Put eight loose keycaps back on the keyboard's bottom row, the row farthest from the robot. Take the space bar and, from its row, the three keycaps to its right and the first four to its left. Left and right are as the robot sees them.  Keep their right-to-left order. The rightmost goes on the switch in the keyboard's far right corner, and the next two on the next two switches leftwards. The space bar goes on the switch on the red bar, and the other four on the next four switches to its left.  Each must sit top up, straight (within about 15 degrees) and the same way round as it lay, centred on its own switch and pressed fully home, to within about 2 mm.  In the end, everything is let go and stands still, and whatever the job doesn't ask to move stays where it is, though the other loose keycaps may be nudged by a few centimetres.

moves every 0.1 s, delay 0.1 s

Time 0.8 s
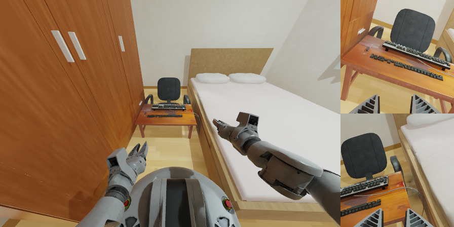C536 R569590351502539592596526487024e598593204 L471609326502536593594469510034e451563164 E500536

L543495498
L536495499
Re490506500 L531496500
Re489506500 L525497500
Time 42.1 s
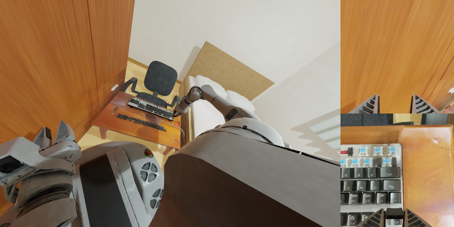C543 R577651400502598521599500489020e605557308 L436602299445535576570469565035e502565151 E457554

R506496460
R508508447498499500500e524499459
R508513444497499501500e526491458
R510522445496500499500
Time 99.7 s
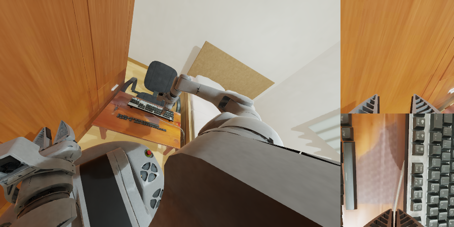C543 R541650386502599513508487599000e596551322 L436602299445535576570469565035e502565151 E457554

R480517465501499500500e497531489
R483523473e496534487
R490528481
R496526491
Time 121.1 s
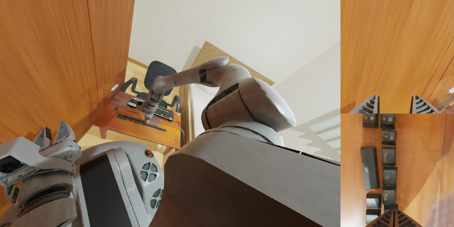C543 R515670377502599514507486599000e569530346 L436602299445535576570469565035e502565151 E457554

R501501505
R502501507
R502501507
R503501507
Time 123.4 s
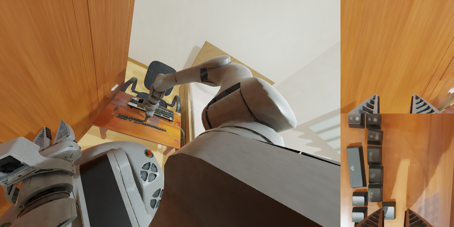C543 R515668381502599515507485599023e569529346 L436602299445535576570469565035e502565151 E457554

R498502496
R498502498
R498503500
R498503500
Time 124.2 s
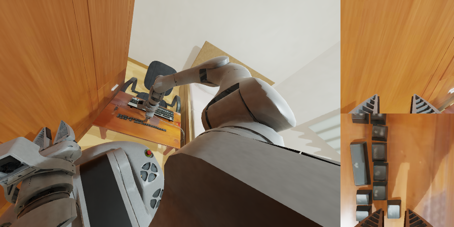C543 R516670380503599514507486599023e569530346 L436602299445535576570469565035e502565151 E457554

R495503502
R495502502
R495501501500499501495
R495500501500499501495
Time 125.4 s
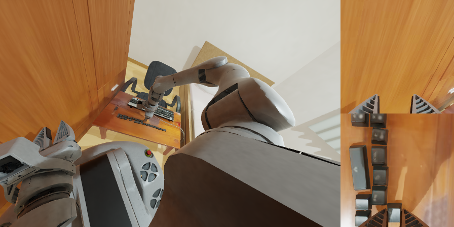C543 R515671380502599514507486599013e568530347 L436602299445535576570469565035e502565151 E457554

hold
hold
R500493501
R500487502
R502475504
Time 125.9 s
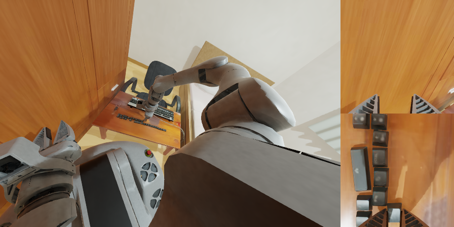C543 R514669380501599514506486599013e569529346 L436602299445535576570469565035e502565151 E457554

R504467505
R505459513499501500500
R507455519
R511464533499502500500
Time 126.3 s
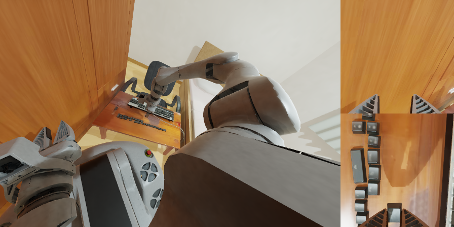C543 R516654384502599513506487599013e571523346 L436602299445535576570469565035e502565151 E457554

R514475543
R517487550499502500500
R517494549
R519501549499502500500
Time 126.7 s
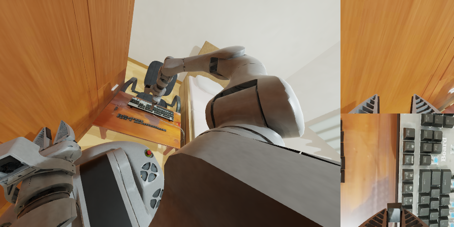C543 R521647403501599511508489599014e570520346 L436602299445535576570469565035e502565151 E457554

R520507547
R519510545499501499500
R516510543498501499500
R514515535
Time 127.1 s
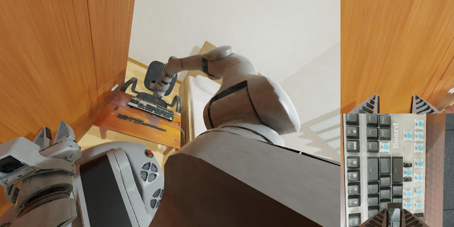C543 R528649421501600509511490599013e563525349 L436602299445535576570469565035e502565151 E457554

R513520529
R508524515
R505526506
R501522499
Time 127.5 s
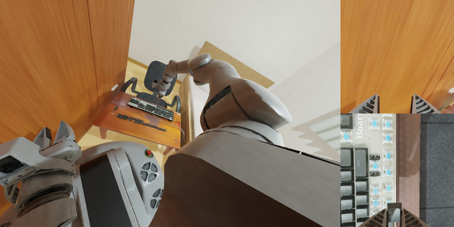C543 R531656430502599510511490599013e555535350 L436602299445535576570469565035e502565151 E457554

R500517497
R499509497
R499504497
R498501498
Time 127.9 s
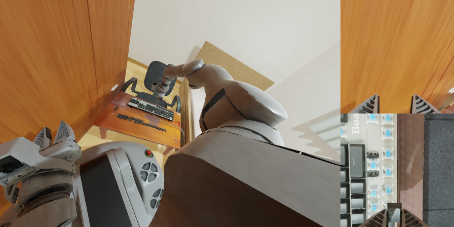C543 R532660430503600509510490599013e553540349 L436602299445535576570469565035e502565151 E457554

R498500498
R498500498
R498501498
hold
hold
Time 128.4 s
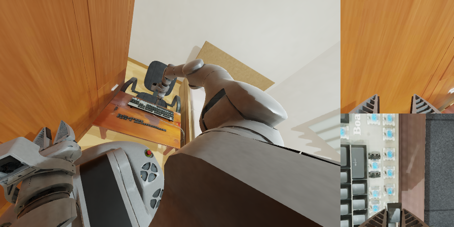C543 R531660430502600509510491599013e553540349 L436602299445535576570469565035e502565151 E457554

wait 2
R501502499
R502503498
R502504498
R502504500
R502504501
R501505501
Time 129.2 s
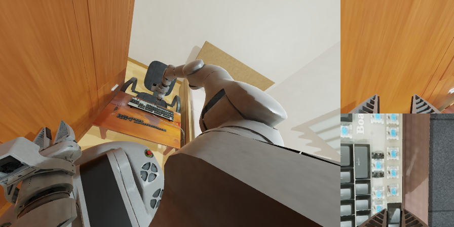C543 R532662429502600508511491599013e553540349 L436602299445535576570469565035e502565151 E457554

R500504501
R500504501
R500504501
R500505500
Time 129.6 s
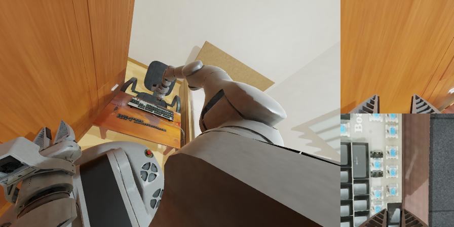C543 R532663429502600509511491599013e553542349 L436602299445535576570469565035e502565151 E457554

R500505499
R500504500
R500505499
R500505499
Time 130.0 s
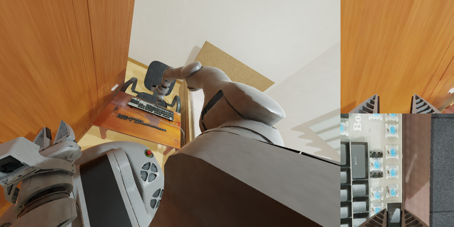C543 R532665429502600509511491599013e552543349 L436602299445535576570469565035e502565151 E457554

R500503499
hold
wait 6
R500501499500500501514
R500501499500500501506
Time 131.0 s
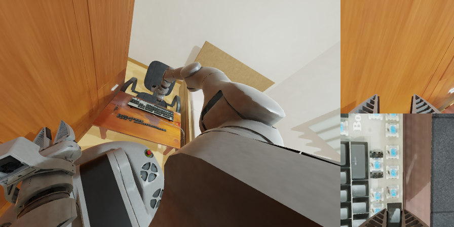C543 R532665428502600509511491599017e552543349 L436602299445535576570469565035e502565151 E457554

R500493501
R500487500
R501475498
R501468494
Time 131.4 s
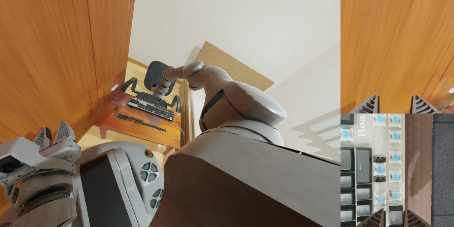C543 R531661427501600508510492599020e556538349 L436602299445535576570469565035e502565151 E457554

R493469481
R488475467502499499500
R484483457502499499495
R483487456502499500495
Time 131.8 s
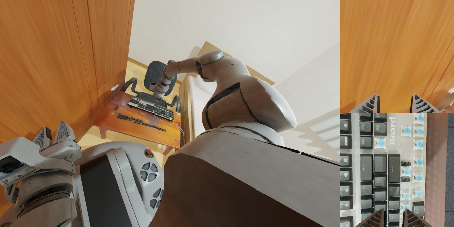C543 R525653415501600509509490599017e564526348 L436602299445535576570469565035e502565151 E457554

R484491454502500500494
R485494453502500500495
R484496453502499499495
R482497453501499499495
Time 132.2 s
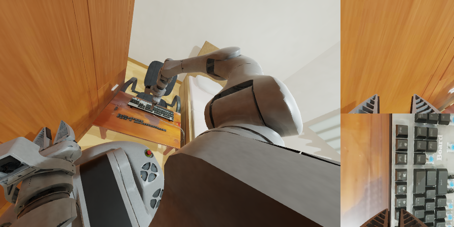C543 R518651395501599512509488599008e570521346 L436602299445535576570469565035e502565151 E457554

R484502455501499499495
R486506458502499499500
R491516466
R495524474500498499500
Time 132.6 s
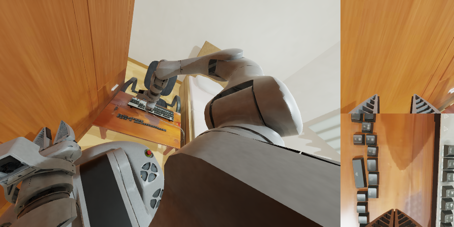C543 R511653379501599514508486599000e571523346 L436602299445535576570469565035e502565151 E457554

R499527486
R500526494
R501520500
R501514501
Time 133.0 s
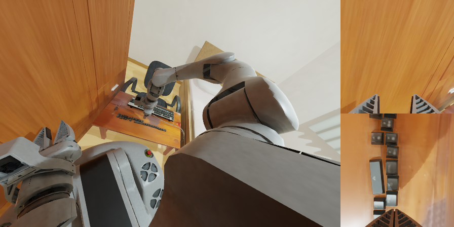C543 R511662375502599513507487599000e569526347 L436602299445535576570469565035e502565151 E457554

R501507502
R501503503
R500500504
R500500503
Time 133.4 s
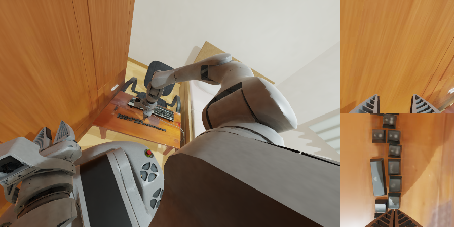C543 R511664375502599513507487599000e568527347 L436602299445535576570469565035e502565151 E457554

R500500503
R500500503
R500500502
hold
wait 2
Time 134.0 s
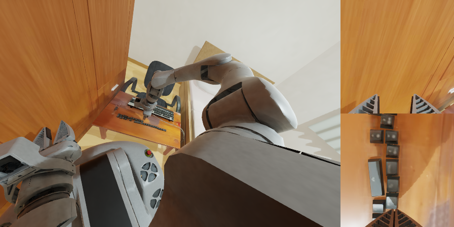C543 R511664376502599513506487599000e567528347 L436602299445535576570469565035e502565151 E457554

hold
R498504500501501500500
R496507500501503500500
R496508498500503500500
R497509498
R498510498499502500500
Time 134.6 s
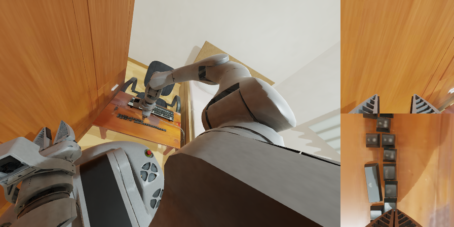C543 R509666376502599515509485598000e566529347 L436602299445535576570469565035e502565151 E457554

R499507498
R499506498
R499506498
R500506498
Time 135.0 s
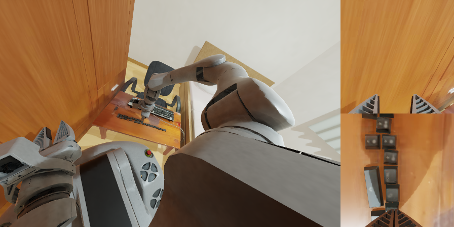C543 R509669376502599514510486598000e564531348 L436602299445535576570469565035e502565151 E457554

R500506499
R500504501
R500502502
R501501504
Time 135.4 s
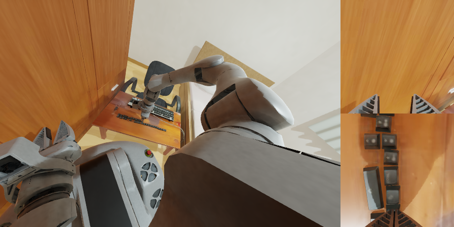C543 R509670376502599514510486598000e564531348 L436602299445535576570469565035e502565151 E457554

R502501506
R502501508
R503501511
R500500500500500500505
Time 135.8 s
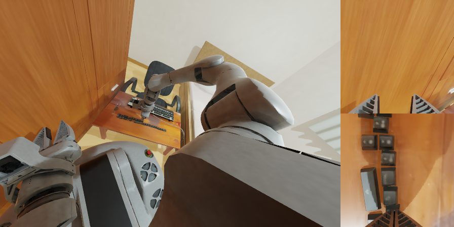C543 R509670378502599514510486599000e564531348 L436602299445535576570469565035e502565151 E457554

R500500500500500500505 B500500500
R501501496499500500505
R502500501499500500505
R502498499
